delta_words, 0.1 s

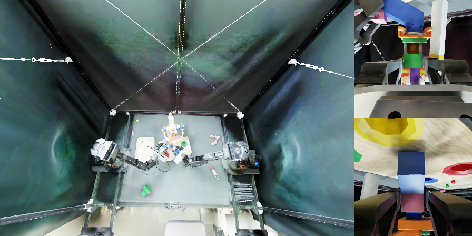R 6 1164 300, -54 64 54, -68 4 -73, 26. L -54 1078 314, 57 24 79, -81 2 58, 29. Camera 1240, 2 90 44, 100 -2 0

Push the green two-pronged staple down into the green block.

R right 0 tipaway 0 close 26 L left 2 down 6 tipleft 1 close 29
